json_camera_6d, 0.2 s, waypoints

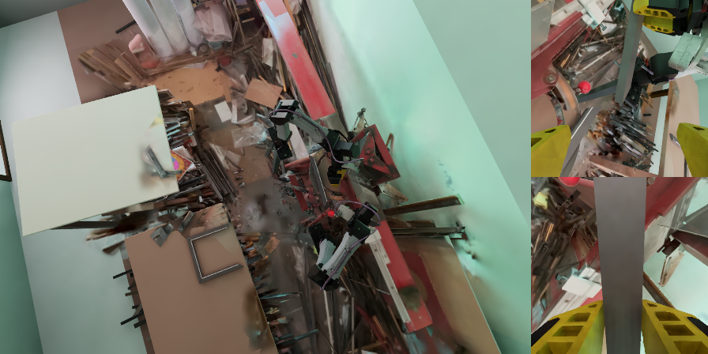R 453 192 1200, 40 -3 92, 38 -90 -20, 27. L 359 20 1215, 16 91 38, -48 41 -78, 87. Camera 1397, 0 -18 -98
{"right": {"position": [0.453, 0.192, 1.200], "rotation": [-0.834, -0.430, 0.345, 0.384, -0.902, -0.195], "gripper": 0.027}, "left": {"position": [0.359, 0.020, 1.215], "rotation": [0.864, 0.060, -0.500, -0.478, 0.412, -0.776], "gripper": 0.087}}

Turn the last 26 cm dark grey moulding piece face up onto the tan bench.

{"right": {"position": [0.448, 0.164, 1.193], "rotation": [-0.825, -0.456, 0.336, 0.328, -0.868, -0.372], "gripper": 0.000}, "left": {"position": [0.360, 0.030, 1.212], "rotation": [0.844, 0.090, -0.529, -0.521, 0.377, -0.766], "gripper": 0.086}}
